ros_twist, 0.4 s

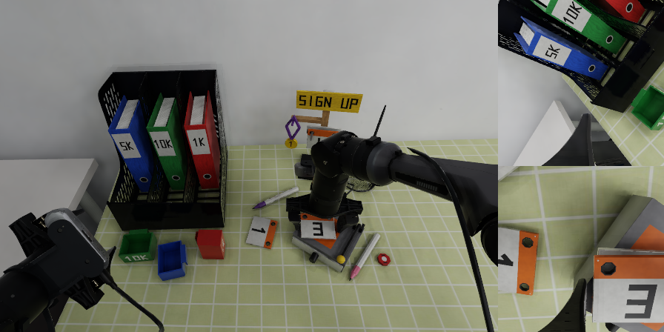R 333 -100 51, -1 0 -100, -8 -100 0, 83. L 232 285 210, 84 -2 -54, -47 -52 -71, 69. Camera 23 24 591, 67 4 -74, 0 -100 -5

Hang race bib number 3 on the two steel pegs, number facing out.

right_twist: {linear: {x: 0.003, y: 0.001, z: 0.003}, angular: {x: 0.00, y: 0.00, z: 0.00}}
right_gripper: {position: 0.082}
left_twist: {linear: {x: 0.000, y: 0.000, z: 0.000}, angular: {x: 0.00, y: 0.00, z: 0.00}}
left_gripper: {position: 0.069}
